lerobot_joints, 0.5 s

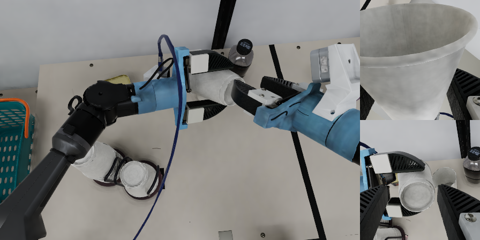R joints -3 67 -75 36 55 -11, 344 -184 333, 72 44 -53, 22 -88 -43, 60. L joints -33 114 -97 -84 48 -30, 389 -152 260, 17 -96 -23, 61 -8 79, 72. Camera 166 -40 720, 32 -3 -95, -11 -99 -1
{"right_j1.pos": -2.9, "right_j2.pos": 67.2, "right_j3.pos": -75.5, "right_j4.pos": 35.6, "right_j5.pos": 55.1, "right_j6.pos": -11.4, "right_grip.pos": 63, "left_j1.pos": -32.8, "left_j2.pos": 113.8, "left_j3.pos": -96.6, "left_j4.pos": -83.9, "left_j5.pos": 48.0, "left_j6.pos": -30.4, "left_grip.pos": 75}

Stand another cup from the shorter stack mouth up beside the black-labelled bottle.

{"right_j1.pos": 7.0, "right_j2.pos": 66.7, "right_j3.pos": -80.4, "right_j4.pos": 14.6, "right_j5.pos": 54.4, "right_j6.pos": 4.3, "right_grip.pos": 46, "left_j1.pos": -33.0, "left_j2.pos": 113.3, "left_j3.pos": -95.5, "left_j4.pos": -84.9, "left_j5.pos": 47.2, "left_j6.pos": 36.1, "left_grip.pos": 64}
